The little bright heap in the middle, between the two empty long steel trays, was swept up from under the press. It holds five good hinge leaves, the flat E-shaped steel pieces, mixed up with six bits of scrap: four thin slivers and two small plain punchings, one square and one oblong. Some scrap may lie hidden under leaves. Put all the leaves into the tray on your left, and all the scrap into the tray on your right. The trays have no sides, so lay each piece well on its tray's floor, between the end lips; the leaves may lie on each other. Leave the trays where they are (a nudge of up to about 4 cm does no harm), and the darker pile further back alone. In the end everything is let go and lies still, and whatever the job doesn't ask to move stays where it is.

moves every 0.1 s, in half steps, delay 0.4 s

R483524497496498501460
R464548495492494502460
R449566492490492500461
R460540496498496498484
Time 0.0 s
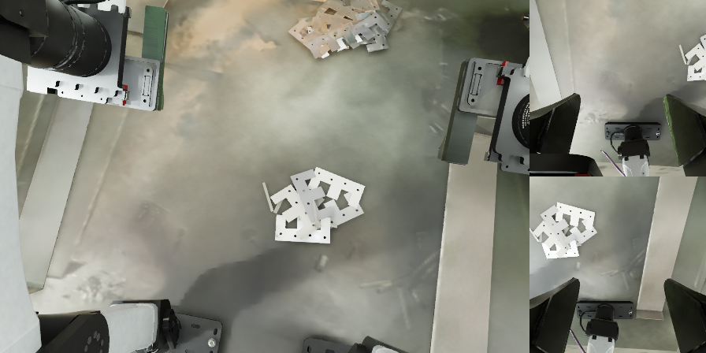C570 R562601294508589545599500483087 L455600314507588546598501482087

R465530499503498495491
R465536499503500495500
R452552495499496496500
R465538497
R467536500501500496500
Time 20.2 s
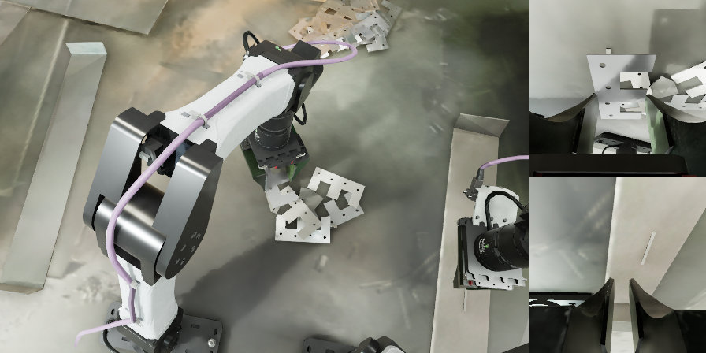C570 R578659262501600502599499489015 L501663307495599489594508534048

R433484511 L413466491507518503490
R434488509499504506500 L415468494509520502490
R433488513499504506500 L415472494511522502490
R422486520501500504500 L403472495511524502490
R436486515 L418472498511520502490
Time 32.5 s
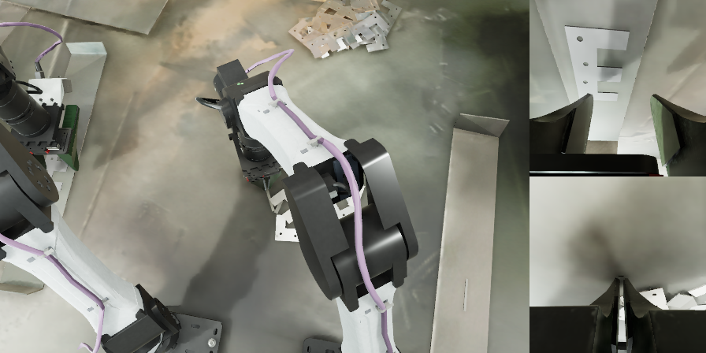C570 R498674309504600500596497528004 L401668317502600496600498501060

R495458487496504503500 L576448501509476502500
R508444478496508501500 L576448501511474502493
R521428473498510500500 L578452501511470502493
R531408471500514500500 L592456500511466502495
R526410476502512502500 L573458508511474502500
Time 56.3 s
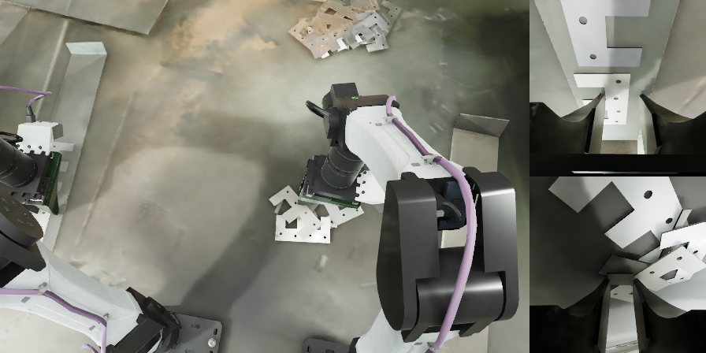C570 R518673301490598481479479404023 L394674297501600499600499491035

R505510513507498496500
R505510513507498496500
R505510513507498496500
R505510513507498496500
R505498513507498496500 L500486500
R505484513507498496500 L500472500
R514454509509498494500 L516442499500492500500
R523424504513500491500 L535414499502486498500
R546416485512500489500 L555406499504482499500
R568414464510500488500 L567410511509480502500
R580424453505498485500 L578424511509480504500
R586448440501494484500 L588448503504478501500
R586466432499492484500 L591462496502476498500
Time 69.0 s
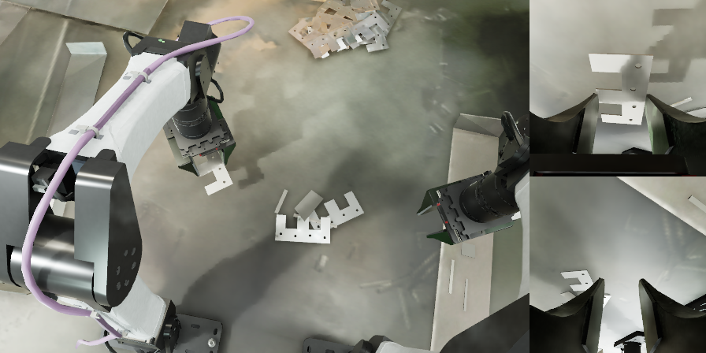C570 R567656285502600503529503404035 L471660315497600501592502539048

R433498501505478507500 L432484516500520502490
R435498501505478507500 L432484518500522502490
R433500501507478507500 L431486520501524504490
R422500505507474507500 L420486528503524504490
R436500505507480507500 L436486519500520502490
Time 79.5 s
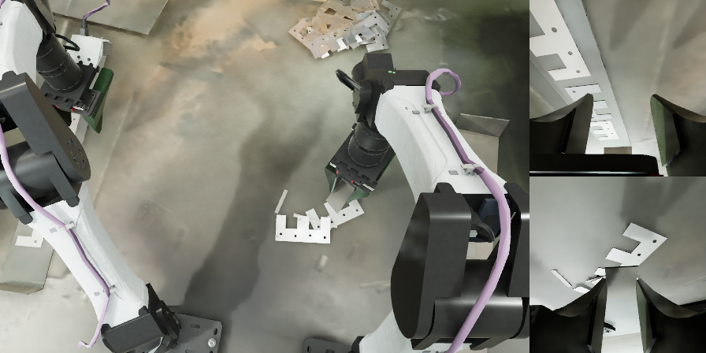C570 R535663301502600492581494441030 L411664337500600500596500473060

R569472466504478497500 L559452509527532501515
R578472464506476499500 L571456496522536500510
R566472473508480498500 L558458507522530500500
R566474475509478496500 L559458509524530499500
R567478480511476496500 L562462502524530497500
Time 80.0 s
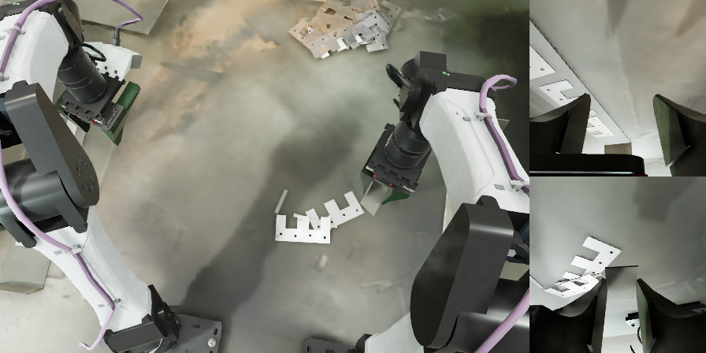C570 R549660299503600495585495448030 L422662330500600500591500458070

R580480482513476495500 L576464491522536498500
R567480487513482495500 L562462504522530498500
R567484489513480495500 L564462506524530497500
R569486490515476495500 L566466503524530495500
R580490490515476495500 L578470491522534496500
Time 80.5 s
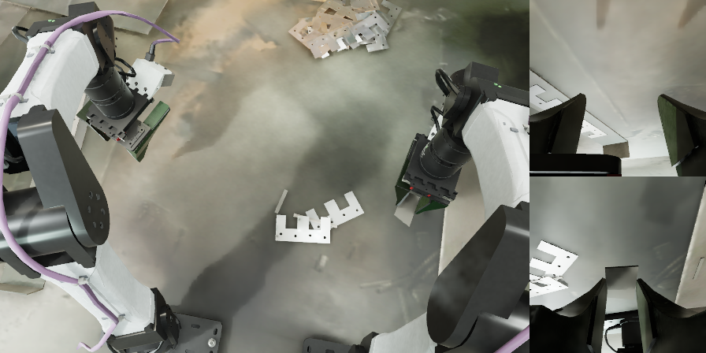C570 R564660294502600495590496456030 L435661323501600501582500443075

R564490493513480495500 L566468501520530496500
R562498496514480497500 L566470501521530494500
R565506499512476498500 L569472498521530494500
R577514499512476498500 L581474486519534494500
R564510504512480498500 L569472498521528494500
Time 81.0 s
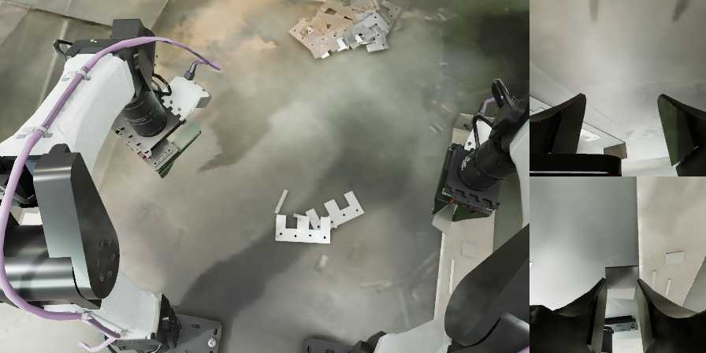C570 R580660291504600500593496462030 L448660316502600502571500430075

R540496515514484497500 L567472499521526492500
R517482525516488497500 L572476494521526492500
R505478527514490497500 L585478485519530492500
R503478526514494499500 L572476494519524492500
R503478524514496499500 L569476497518522490500
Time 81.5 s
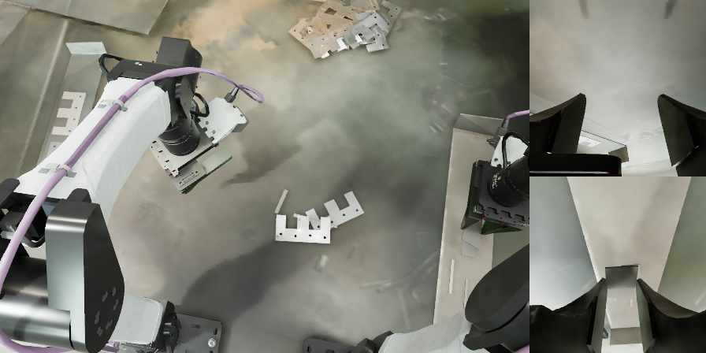C570 R592665286505600500595495469030 L459659310502600504559501419075

R501478524514496499500 L572478494518522490500
R500480520512496500500 L586480483518526490500
R499482515510498498500 L572476492518520490500
R500484510508498498500 L570478492518518490500
R501486506 L574478491520520490500
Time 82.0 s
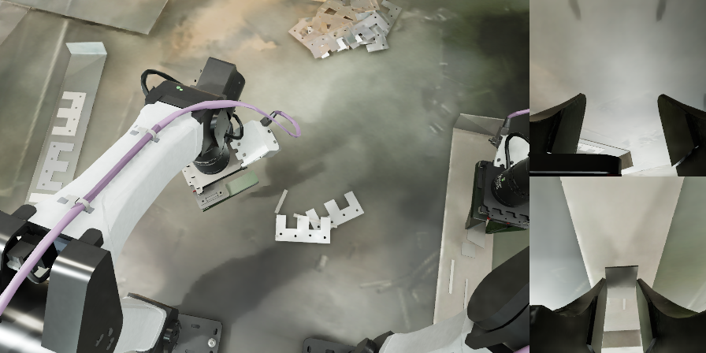C570 R594665287506600502596495473030 L472660304504600505543503410075

R501486504 L588482482520526490500
R501490504 L572480492518520490500
R500496502 L570480494518518490500
L574482493518518490500
L585484485518522490500
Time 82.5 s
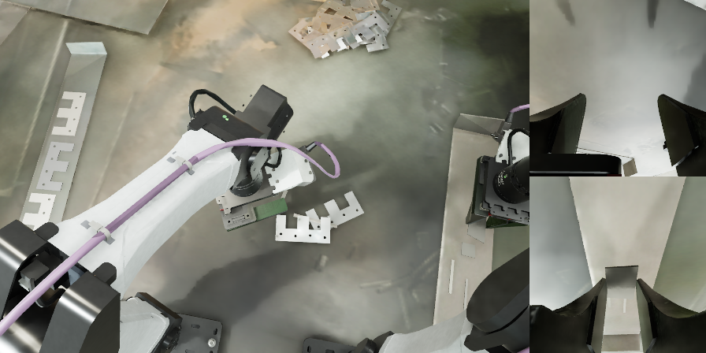C570 R594663289505600506597497474030 L485661296506600506526504404075

L574486491516518491500
L563488498515514491500
L558492503515512491500
L559494500513514491500
L558492503513512491500
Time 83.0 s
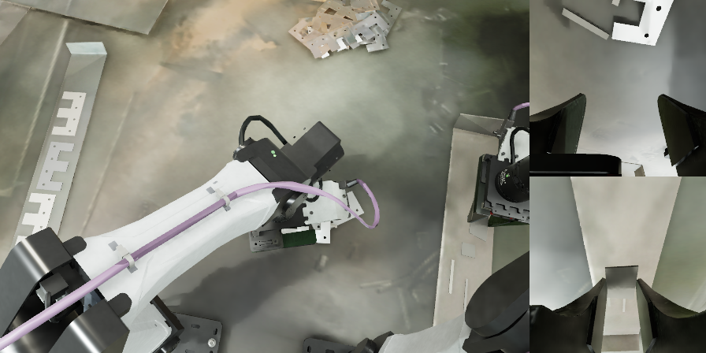C570 R594662289506600507597496475030 L498661289508599508510507401075

L551490508512510489500
L547488511512508489500
L545486513512506489500
L545486511510506490500
L545486511510506490500
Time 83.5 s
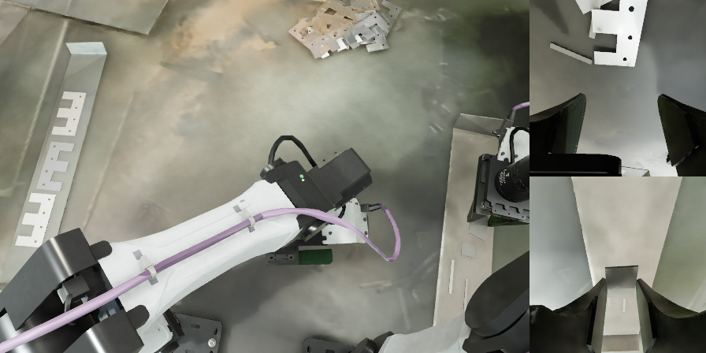C570 R594662289506600507597496475030 L504663284508599509501509400075

L547484511512506489500
L546480515512506487500
L540480518512504487500
L537478521510502488500
L535478522510502488500
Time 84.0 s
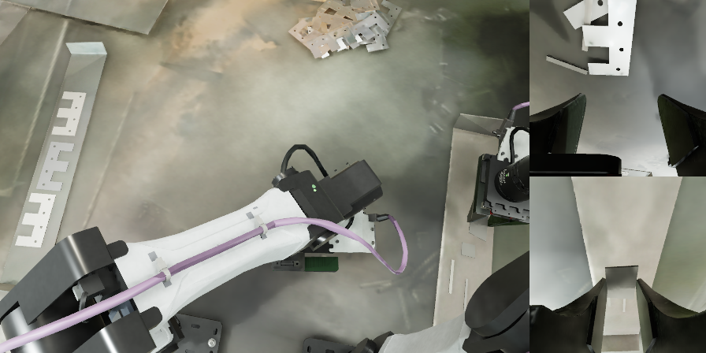C570 R594662289506600507597496475030 L507664283508599510497510401075

L535478522510502488500
L535478522510502488500
L532480518508502490500
L523486512507502493500
L511494506
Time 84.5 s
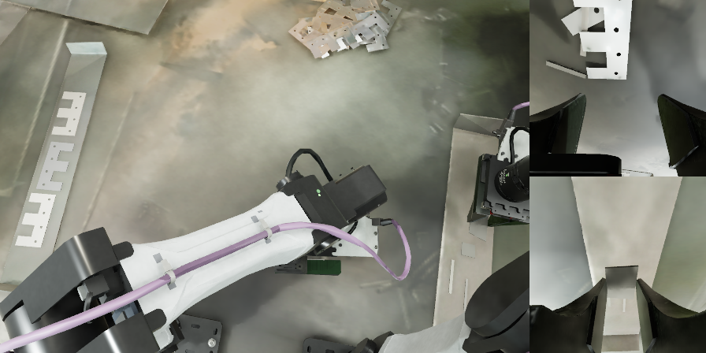C570 R594662289506600507597496475030 L508664282508599510495511401075

hold
hold
hold
hold
R503506504496500503500 L507508505499500504494
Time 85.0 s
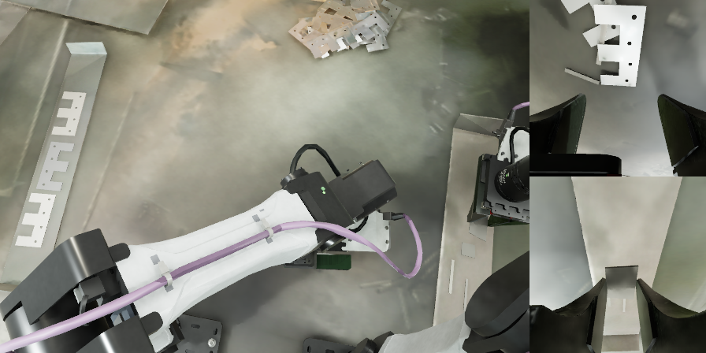C570 R594662289506600507597496475030 L512662285514598514495515401075

R504514511493500504500 L514514509498500509494
R507532515491500506500 L519534515496500511500
R502550510488500511500 L517544513496500511500
R496550499486502511500 L510538508498500509500
R500546502487502509500 L512532508497500507500
R505538507491502506500 L516524509497498505500
R505534507493502505500 L516520509497498505500
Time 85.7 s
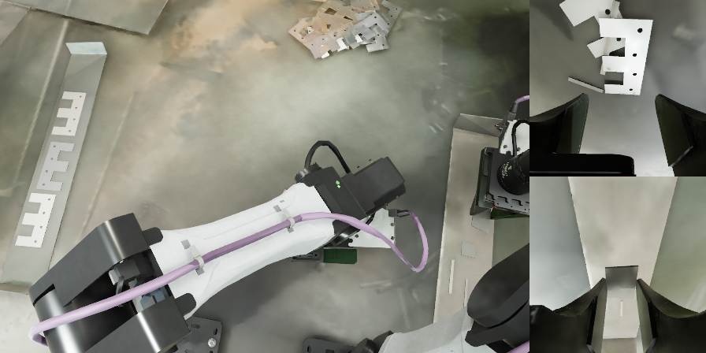C570 R596662292507599509597496475030 L515664286511598514495514401070

R500528500493502505500 L507514505
R497520496495502505500 L500506500
R499514496495502503500
R499514496495502503500
R500520498495502503500 L498500498
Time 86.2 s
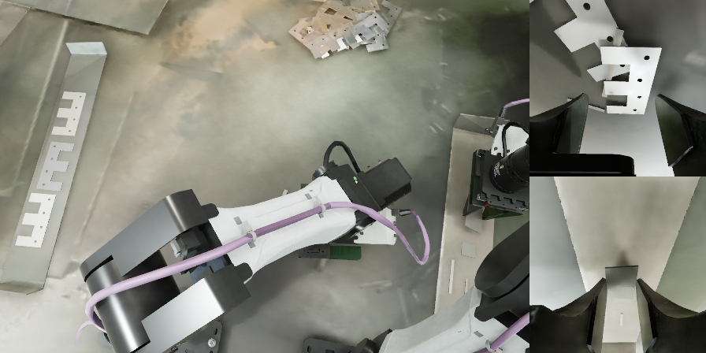C570 R596670294502600503597499476030 L518672288505599511494511401070

R497528496491502506500 L497500496
R497526495493502505500 L497502496
R497518496495502505514 L498508498498500502500
R497510496496502503513 L498514498497500505500
R497508496496502503509 L498518498495500507500
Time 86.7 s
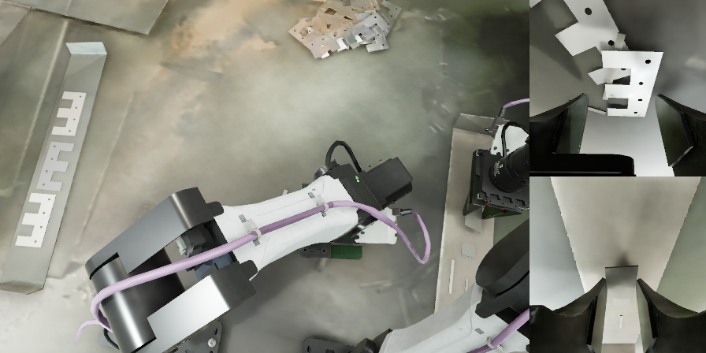C570 R597671294502600502597499476030 L518672288505599511494511401070

R497510495 L500518500495500507500
R497510495 L500512500
R497508495 L498508498
R497506495 L495508497
R497502496 L495508497
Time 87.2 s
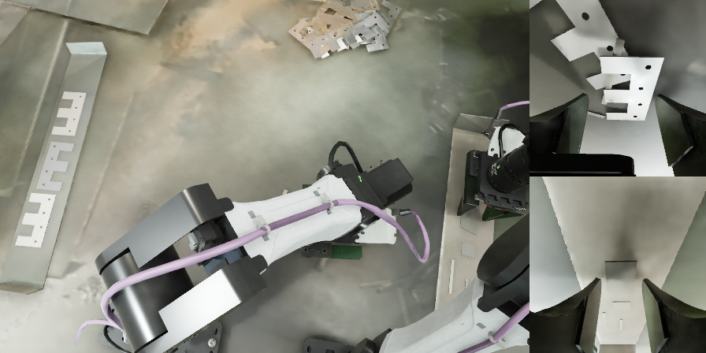C570 R597672294501600501597500476042 L518674288503599510494510401070

L498508498
L498508498
L498508498
L497508496
L495508497
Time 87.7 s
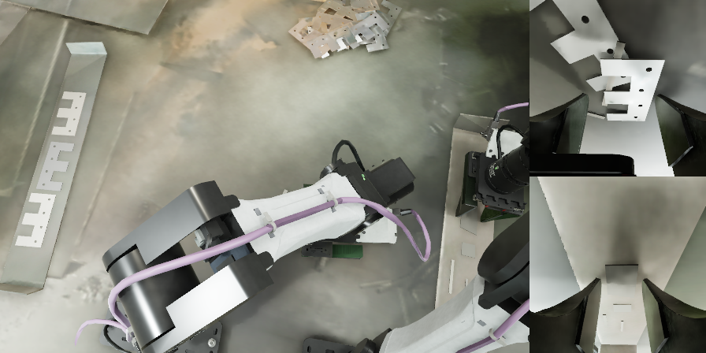C570 R596674294500600500597500475042 L518674289502600509494509401070

L495508497498500502494
L495508497498500502494
L496508499500500502489
L496506501500500500489
L496506501500500500489
L496506503500500500489
L496506503502500500489
L497504505502500500489
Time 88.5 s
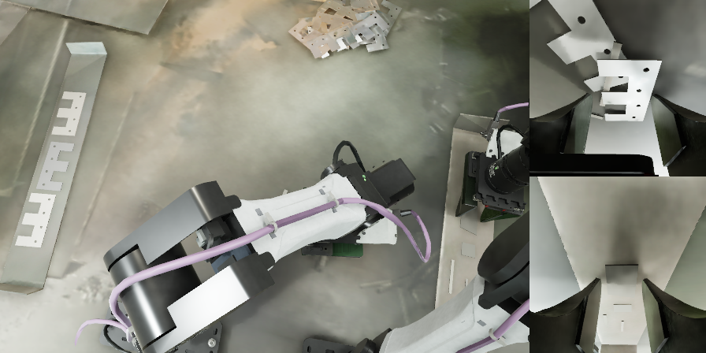C570 R596674294500600500597500475042 L518674288501600508495508400059

L496504503502500502489
L497504505502500502494
L496504503502502500494
L497504505502500500494
L496504503502502500504
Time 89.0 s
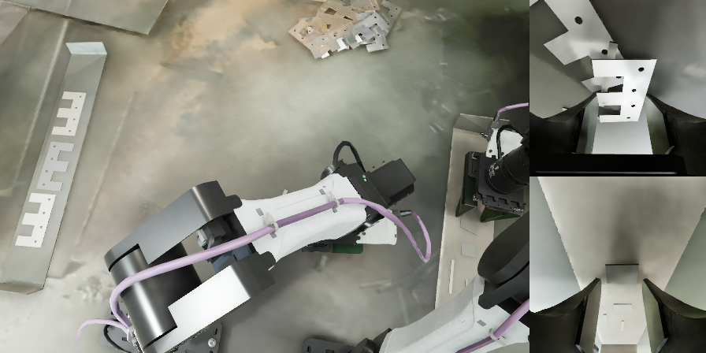C570 R596674294500600500597500475042 L518674288501600508495508400048

L498504502
L498504502
L498504502
L498504500
L498504502
L498504502
R500484500 L496490503502500500490
R500470500500498500500 L496474503
R490442500502482500500 L476442503502486500490
R477422498504466501500 L456408503500472500490
R461420498506458501500 L431400503502462500490
R451420500510456498500 L413400501500460498490
